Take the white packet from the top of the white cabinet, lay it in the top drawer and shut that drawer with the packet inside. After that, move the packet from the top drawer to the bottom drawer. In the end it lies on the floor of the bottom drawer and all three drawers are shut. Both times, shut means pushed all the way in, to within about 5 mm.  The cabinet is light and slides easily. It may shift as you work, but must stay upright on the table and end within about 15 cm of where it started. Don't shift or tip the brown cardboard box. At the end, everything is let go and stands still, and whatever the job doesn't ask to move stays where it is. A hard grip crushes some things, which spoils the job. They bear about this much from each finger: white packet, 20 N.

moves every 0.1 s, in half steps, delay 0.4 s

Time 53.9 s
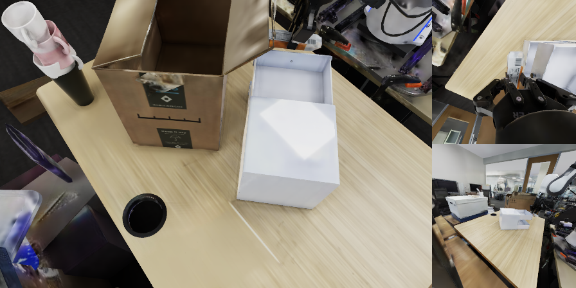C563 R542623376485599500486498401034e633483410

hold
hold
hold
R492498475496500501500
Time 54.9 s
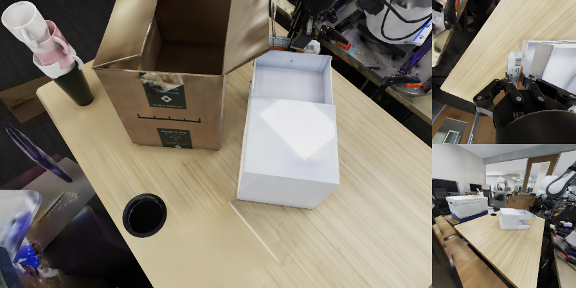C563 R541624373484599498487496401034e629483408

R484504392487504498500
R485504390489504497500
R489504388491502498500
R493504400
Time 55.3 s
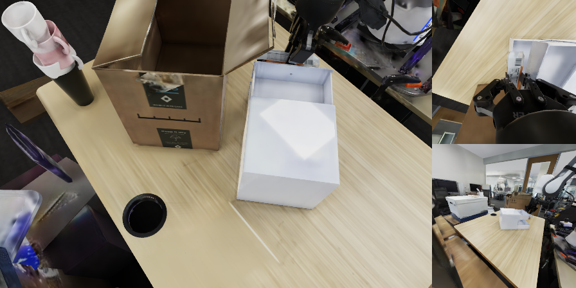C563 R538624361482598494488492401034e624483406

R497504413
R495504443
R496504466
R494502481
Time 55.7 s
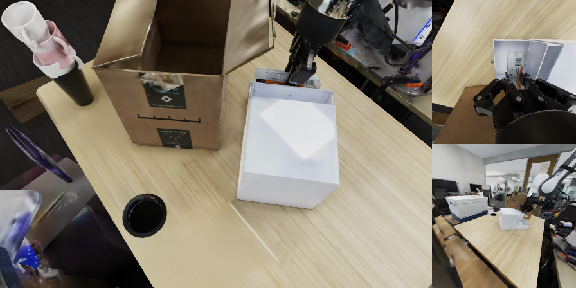C563 R537624347482598489487487402034e617484403

R495500485
R493498485
R493498485
R498502515
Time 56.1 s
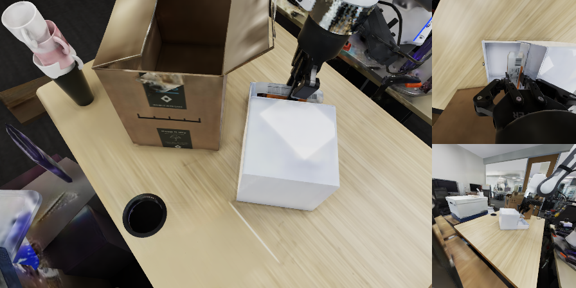C563 R537625340483598488487486402034e613484402

R504504547
R509506570
R511506570
R513518557
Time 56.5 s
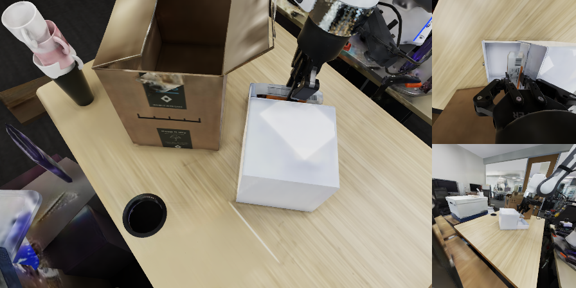C563 R537625340483598488487486402034e613484402

R515524537
R514532527
R513534523
R510534520
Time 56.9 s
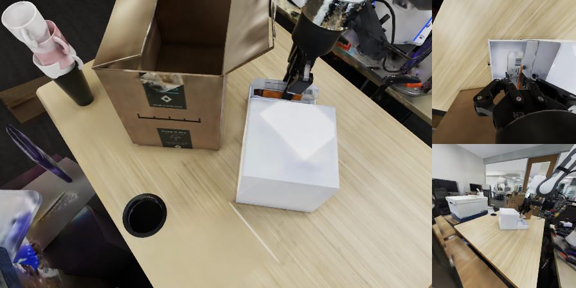C563 R536626344484598488486486402034e612484402

R506532521
R504528522
R504526522
R504524522
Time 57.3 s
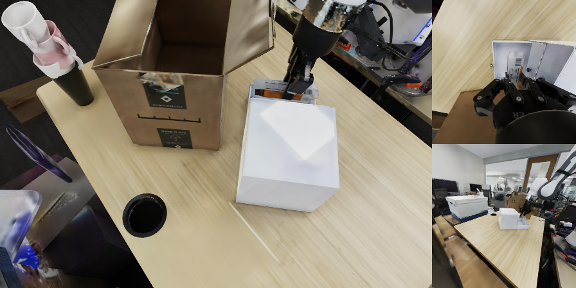C563 R537630347483598488487485402034e610485402

R504522520
R504516520
R502510520
R501504518
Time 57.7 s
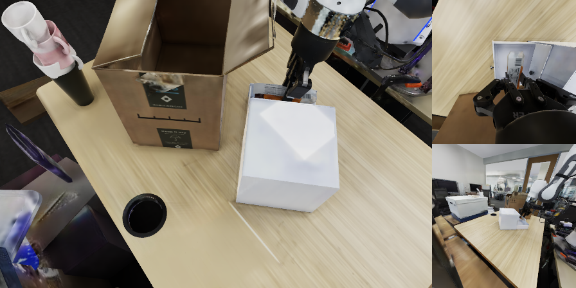C563 R538634347483598488487485402034e606486401

R501502518
R501500518
R501500518
R503500516
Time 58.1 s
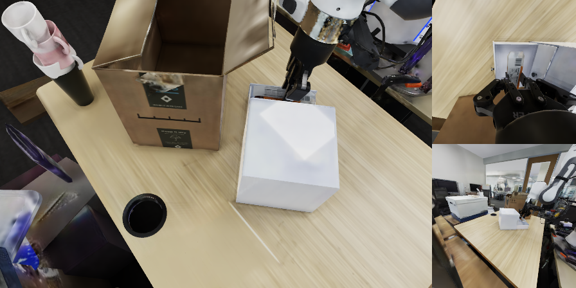C563 R538636347483598488487485402034e603487401

R504500513
R505498509
R504498507
R501496504
R499494502
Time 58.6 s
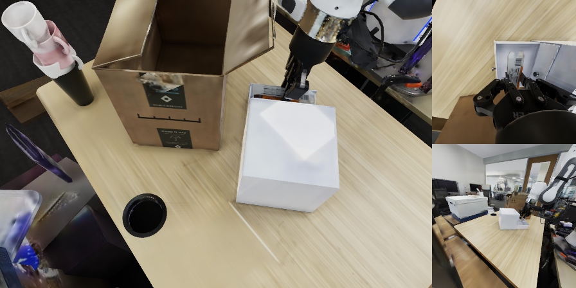C563 R538636348483598488486485402034e603487401

R499494502
R501496502
R501498502
hold
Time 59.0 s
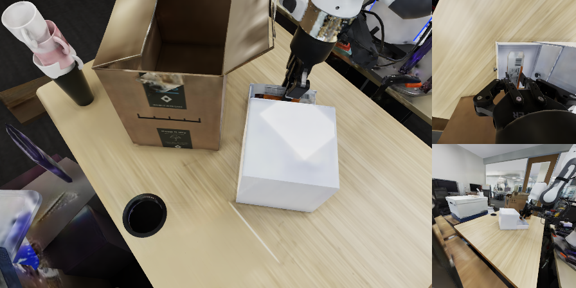C563 R538637349483598488486486402034e603487401

hold
hold
hold
R502530493
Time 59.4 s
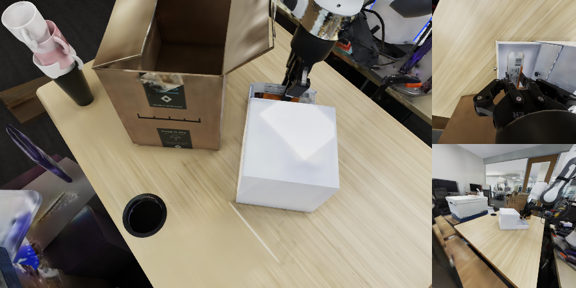C563 R538636350482598488487486402034e604486402

R502560487
R504588478
R502586472496504495500
R498578473498504494500
R491564476
R488544481
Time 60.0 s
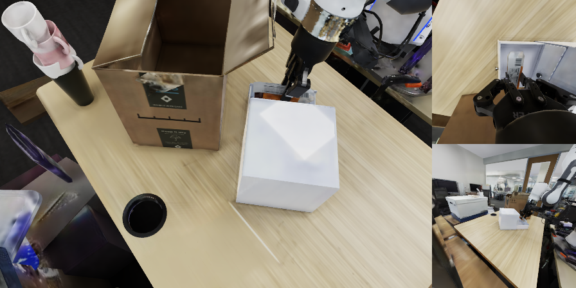C563 R538638350481598489488487402034e602487401

R488530483
R490520486
R490514488
R492512488498502499510
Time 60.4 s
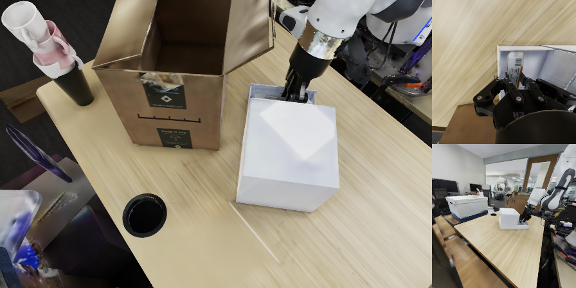C563 R540646349483598489487487402034e593491396

R492512488498502499510
R495512489498502499507
R496512493
R499508496
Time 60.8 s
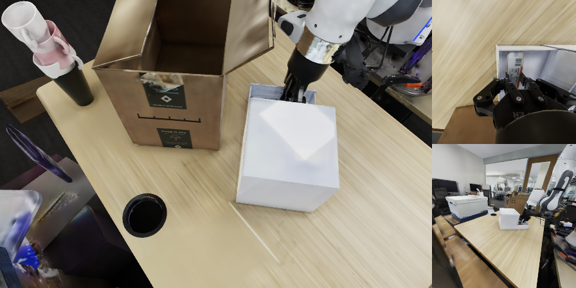C563 R539649348483598489487487402034e592492394

R499504498
hold
R503502503
R503500503
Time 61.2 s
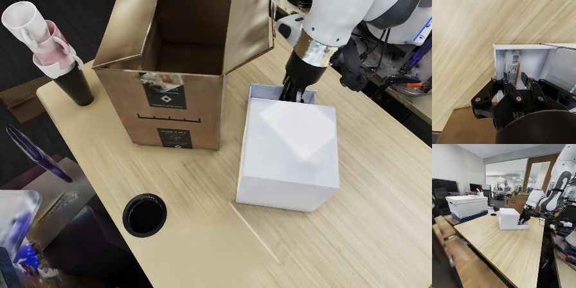C563 R538650347483598488486486402044e590494393

R503500503
R503454503
R503408503
R501392518503488503488e613440564
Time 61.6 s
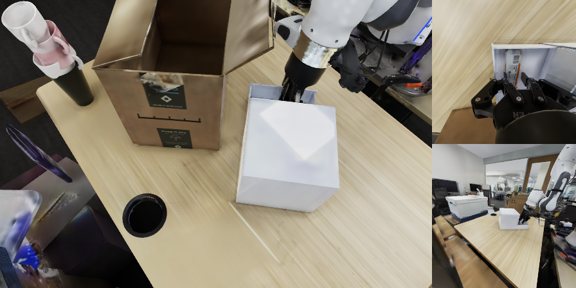C563 R538650347483598488486485402044e589494393

R503384537506476506488e645438550
R511404551508460512491e641446530
R526434559508450512500e622460517
R531462562507444510500
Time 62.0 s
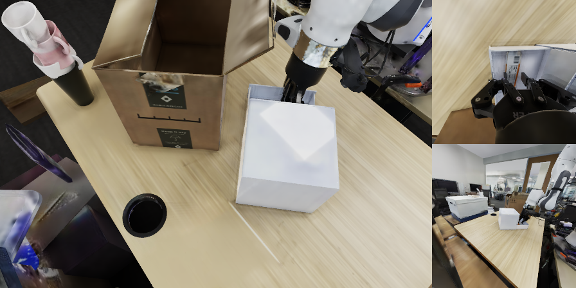C563 R538647344485598486484483403042e590493396

R531478560507440510500
R529486554505438509500
R527488548503438510500
R524488545503438510500
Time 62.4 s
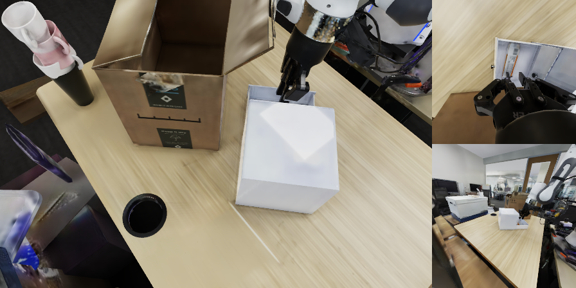C563 R536636348483597484500483401031e602487400

R524486543501438510500
R522486539500440508500
R524484537498440509500
R523484535498442509500
